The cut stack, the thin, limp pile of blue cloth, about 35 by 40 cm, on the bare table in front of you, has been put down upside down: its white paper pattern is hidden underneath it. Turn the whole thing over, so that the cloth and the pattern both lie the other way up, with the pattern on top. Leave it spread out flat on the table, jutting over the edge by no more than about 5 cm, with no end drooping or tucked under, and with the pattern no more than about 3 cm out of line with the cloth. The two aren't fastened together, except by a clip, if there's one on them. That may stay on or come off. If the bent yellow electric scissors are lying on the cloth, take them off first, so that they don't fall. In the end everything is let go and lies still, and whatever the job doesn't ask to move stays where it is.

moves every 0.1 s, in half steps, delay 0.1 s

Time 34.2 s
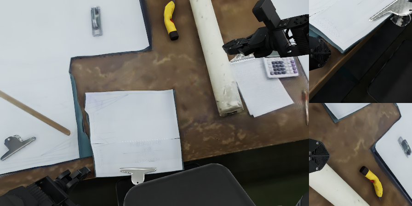C572 R561659354450579535557500582000e632604261 L434713249526592531441540430000e382583196

L512510504
L500500500
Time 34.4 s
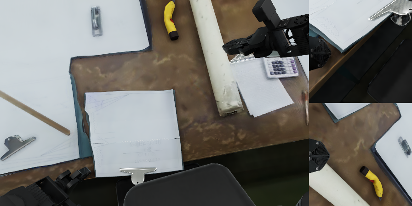C572 R561659354450579535557500582000e632604261 L434713250525592531441540430000e382584196

L500500500
L484502496
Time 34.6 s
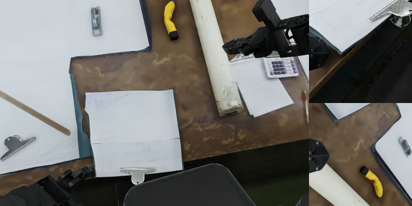C572 R561659354450579535557500582000e632604261 L434713249525592531441540430000e382585196

L492502499
L492500499
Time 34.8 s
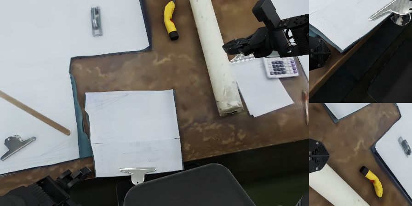C572 R561659354450579535557500582000e632604261 L433714249526592531441540430000e382584196

hold
hold
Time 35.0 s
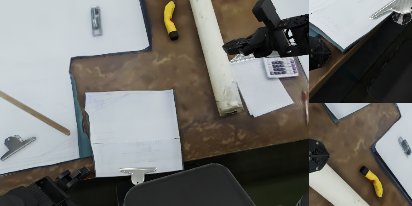C572 R561659354450579535557500582000e632604261 L433714249525592531441540430000e382584196

L508502503
L517504506
L529504510
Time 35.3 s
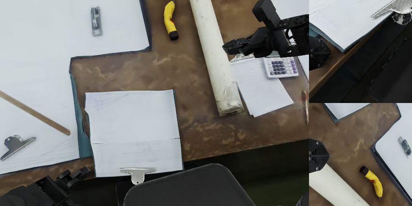C572 R561659354450579535557500582000e632604261 L435714250525592531441540430000e382585196

L533504509
L500500500500500500500
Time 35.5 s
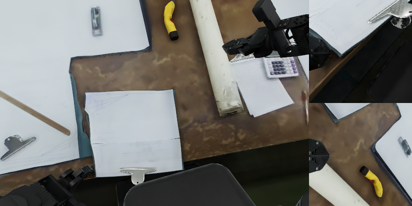C572 R561659354450579535557500582000e632604261 L436713251525592531441540430000e382586196

L500500500500500500500
L483506494
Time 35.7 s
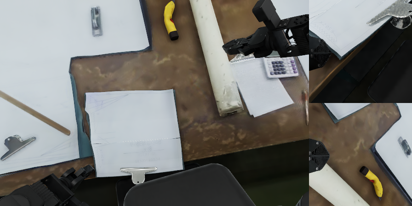C572 R561659354450579535557500582000e632604261 L436713251524592531440540430000e382586196

L489504494
L492502497
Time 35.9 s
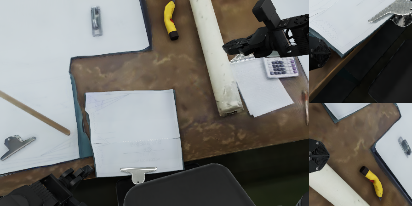C572 R561659354450579535557500582000e632604261 L435714251524592531440540430000e382586196

hold
hold
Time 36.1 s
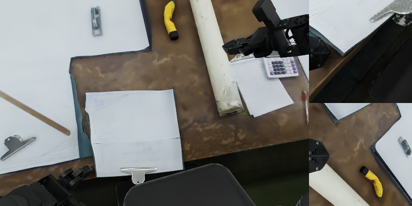C572 R561659354450579535557500582000e632604261 L435714251524592531440540430000e382586196

L500498498500492500500
L498494498500484500500
L504494499500474500500
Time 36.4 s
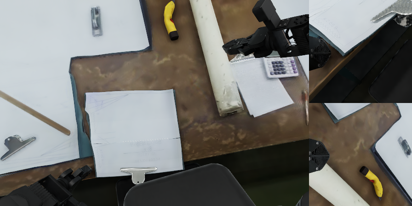C572 R561659354450579535557500582000e632604261 L434713251522592533444539427000e382586196

L510498501500466500500
L518500500498462498500
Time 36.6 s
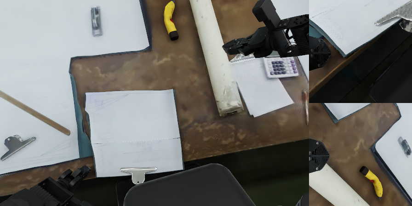C572 R561659354450579535557500582000e632604261 L434713251518592535451539422000e382587196

L518500500498462498500
L516500500500464498500
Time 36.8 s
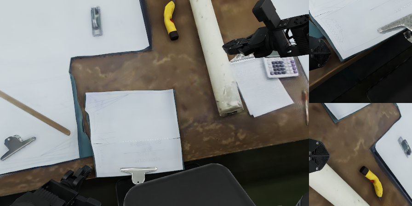C572 R561659354450579535557500582000e632604261 L435713252513592537462539416000e381591195

L516500498500464498500
L517502496498464498500
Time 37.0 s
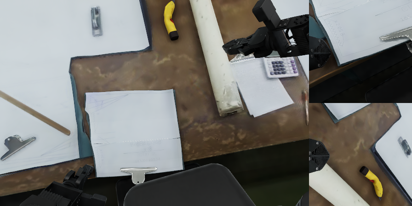C572 R561659354450579535557500582000e632604261 L436713252508592539474540412000e381597195

L520502499498466498500
L530500504500480498500
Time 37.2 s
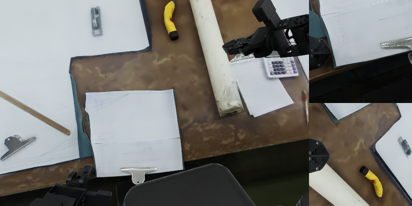C572 R561659354450579535557500582000e632604261 L437713252503592539485539409000e381604194

L540500505501494496500
L540502505
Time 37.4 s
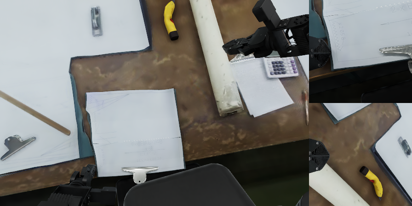C572 R561659354450579535557500582000e632604261 L439713253501592540491540409000e382611194

L535502507
L535504507
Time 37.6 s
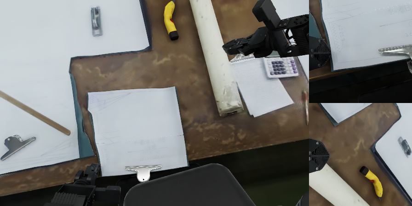C572 R561659354450579535557500582000e632604261 L443713254502592540491540409000e383617194

L537504507
L511478506498504500500
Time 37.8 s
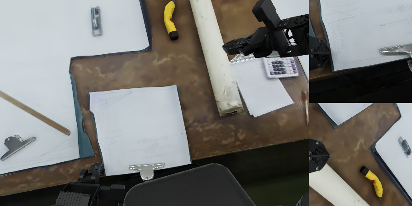C572 R561659354450579535557500582000e632604261 L447713255502592540491540409000e385622193

L487452504498508500500
L465422519502518500500
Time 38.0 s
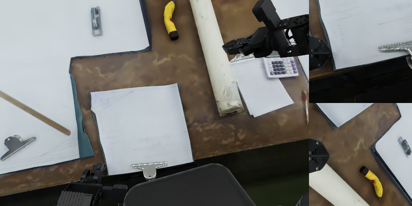C572 R561659354450579535557500582000e632604261 L447711254503592538489538408000e384620194

Re500500500 L479444521504514501500e481396507
L469432532508516503500
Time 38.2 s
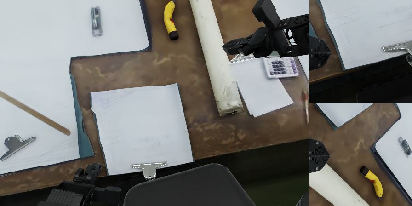C572 R561659354450579535557500582000e632604261 L443703256505592539483539410000e381605195

L471422522500526500500
L449394546506532503500
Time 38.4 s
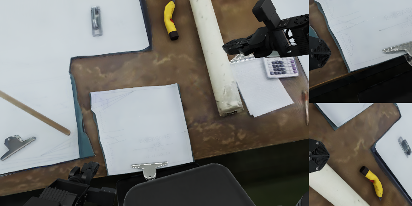C572 R561659354450579535557500582000e632604261 L443699255510593535478537410000e382594193

L464430542510518503500e534382472
L474470531509504505500e514454504
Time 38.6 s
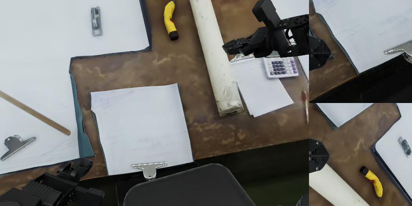C572 R561659354450579535557500582000e632604261 L439690259513592536469538413000e385578189

hold
hold
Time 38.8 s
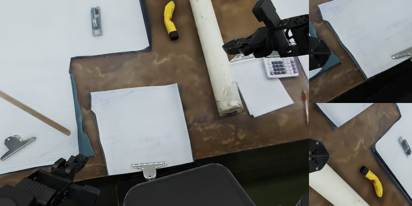C572 R561659354450579535557500582000e632604261 L437689260512592537468539414000e386574189

hold
hold
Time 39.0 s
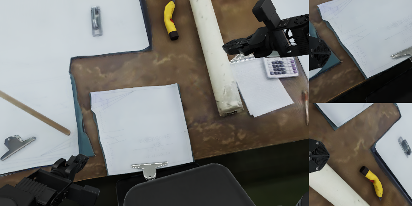C572 R561659354450579535557500582000e632604261 L437688260512592537468539414000e386574189

R500500500500502500540 L502498500500500500540
R500500500500502500540 L502500500500500500540
R500498500500500500540 L500500500500500500540
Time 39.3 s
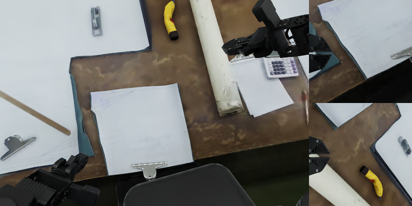C572 R561659354450579536558500582016e632604261 L437688260512592538468539414016e386574189

R498500500500500500525 L500500500500500500525
R500500500500500498513 L500500500500500500513
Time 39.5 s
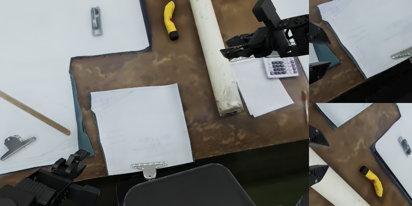C572 R561659354450579536558500582044e632604261 L438688260512592537468539414044e386574189

R500500500500500498506 L500500500500500500506
hold
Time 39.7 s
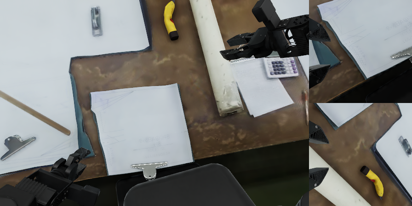C572 R561659354450579535558500582049e632604261 L438688260512592537468539414049e386574189

hold
hold
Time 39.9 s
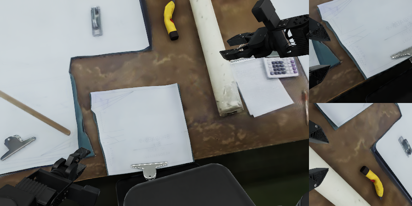C572 R561659354450579535558500582050e632604261 L438688260512592537468539414050e386574189

hold
hold
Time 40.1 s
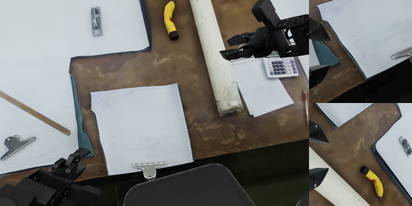C572 R561659354450579535558500582050e632604261 L438688260512592537468539414050e386574189

hold
hold
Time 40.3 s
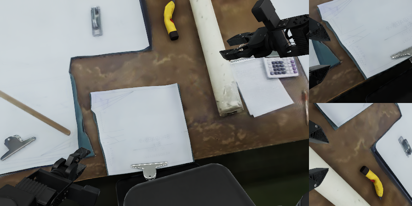C572 R561659354450579535558500582050e632604261 L438688260512592537468539414050e386574189

hold
hold
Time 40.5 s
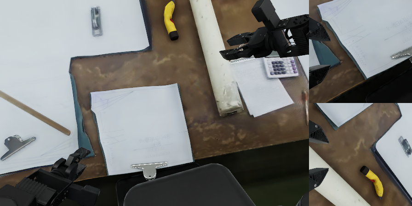C572 R561659354450579536558500582050e632604261 L438688260512592537468539414050e386574189

hold
hold
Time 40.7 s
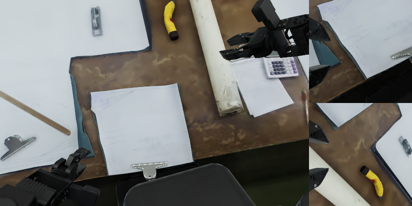C572 R561659354450579536558500582050e632604261 L438688260512592537468539414050e386574189

hold
hold
